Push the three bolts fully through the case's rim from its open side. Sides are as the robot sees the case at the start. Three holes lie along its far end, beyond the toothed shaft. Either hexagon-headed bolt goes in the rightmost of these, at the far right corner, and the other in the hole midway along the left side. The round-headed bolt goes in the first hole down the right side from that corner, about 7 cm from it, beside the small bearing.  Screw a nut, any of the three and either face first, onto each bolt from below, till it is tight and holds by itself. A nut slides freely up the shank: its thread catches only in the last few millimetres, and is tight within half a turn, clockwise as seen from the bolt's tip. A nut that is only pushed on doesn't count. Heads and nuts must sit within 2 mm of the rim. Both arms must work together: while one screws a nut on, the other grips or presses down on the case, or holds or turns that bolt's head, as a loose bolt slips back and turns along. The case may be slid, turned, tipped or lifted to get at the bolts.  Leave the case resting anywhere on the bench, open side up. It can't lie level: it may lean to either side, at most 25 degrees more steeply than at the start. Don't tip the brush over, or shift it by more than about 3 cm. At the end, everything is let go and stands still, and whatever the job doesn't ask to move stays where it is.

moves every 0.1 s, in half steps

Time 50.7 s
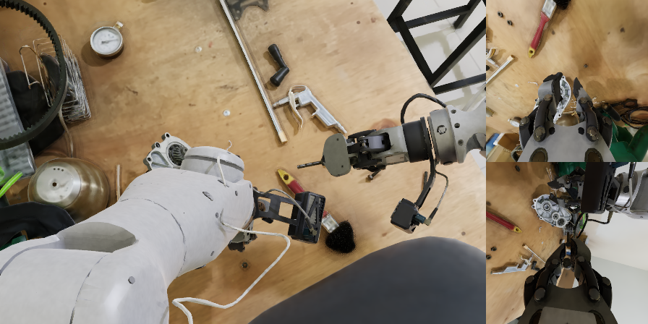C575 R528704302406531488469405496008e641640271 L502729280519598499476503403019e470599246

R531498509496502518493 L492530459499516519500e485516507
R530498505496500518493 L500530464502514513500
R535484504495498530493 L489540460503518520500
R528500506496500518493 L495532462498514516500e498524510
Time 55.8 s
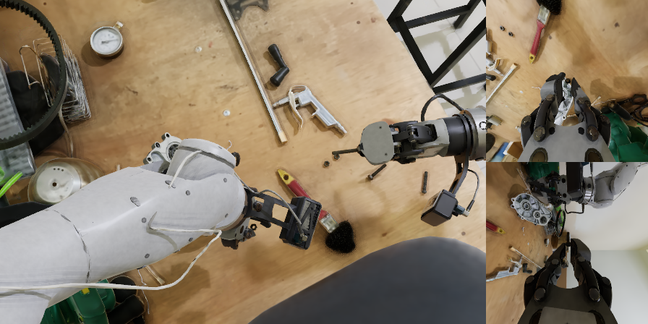C575 R540700305401500487500400500008e639642274 L503727282528596496468505405010e440615245

L504468546500492477491
L512460549496492469491
L504466548498492476491
L504466546498492476491
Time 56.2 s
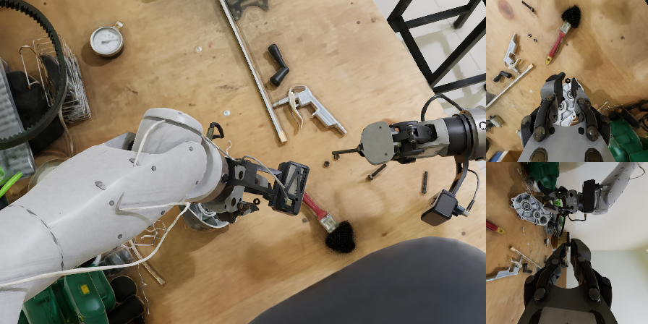C575 R540700305401500487500400500008e639642274 L504720290546589495474508404010e436618243

L513460552496490469491e499512502
L504470546499492478491e505502504
L504476536499492478491
L515468535496492469491
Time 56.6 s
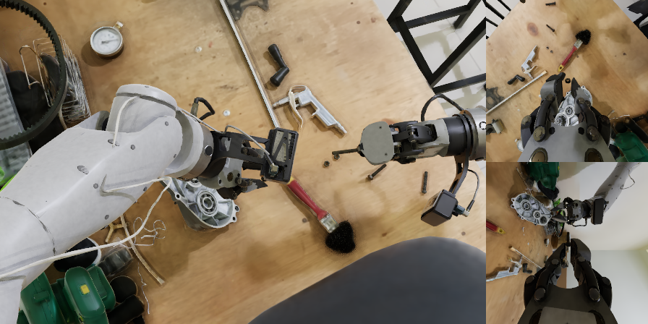C575 R540700305401500487500400500008e639642274 L507713298562578496481510402010e436621243

L516470531494488464491
L520476522495488462491e496528501
L521482508495490462491e496526499
L520488503496490464491
